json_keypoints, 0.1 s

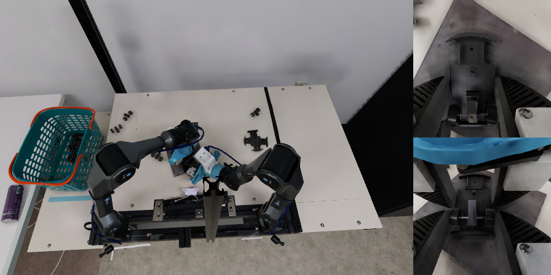R 234 2 176, 56 65 -51, 75 -66 -2, 50. L 260 34 168, 14 16 -98, 75 -66 0, 49. Camera -172 -49 1061, 50 -2 -86, -5 -100 -1
{"right": {"points": [166.7, -76.2, 237.8, 207.1, 25.4, 177.2, 260.0, -20.8, 175.7]}, "left": {"points": [243.9, 14.1, 285.0, 286.2, 10.7, 167.6, 234.7, 56.5, 167.9]}}

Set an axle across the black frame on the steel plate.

{"right": {"points": [164.8, -77.7, 236.1, 208.7, 21.1, 176.0, 254.7, -18.4, 175.2]}, "left": {"points": [244.0, 14.3, 285.1, 281.4, 15.1, 167.7, 239.7, 52.2, 167.9]}}
